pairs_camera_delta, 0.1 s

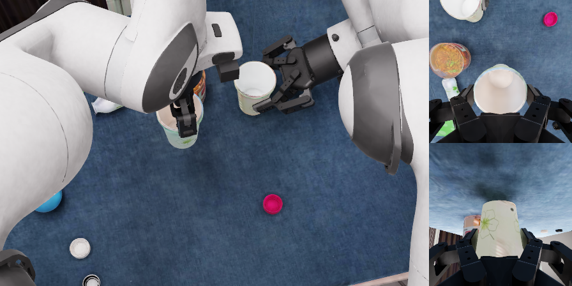R 75 -94 1128, -85 37 37, 20 88 -42, 59. L -53 -52 978, 0 43 90, 25 88 -41, 68. Camera 1038, 0 -43 -90

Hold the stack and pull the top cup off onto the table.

R: position x=+0 y=+0 z=+0 | L: position x=+33 y=-32 z=+0 rotation rx=-0.3 ry=-0.2 rz=+0.0 grip=-1
